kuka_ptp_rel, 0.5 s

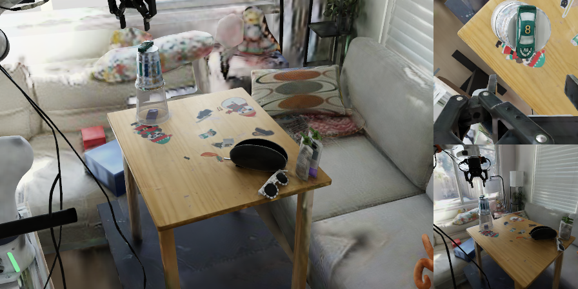R joints 92 43 -114 -77 43 67 131, 495 197 325, 4 -2 -100, 69 -73 4, 75. Camera 71 -1202 875, 37 75 -56, 90 -44 0

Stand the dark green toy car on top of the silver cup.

PTP_REL {A1 0.14, A2 -0.04, A3 0.02, A4 -0.25, A5 0.07, A6 0.26, A7 0.20}
GRIP(75.2)
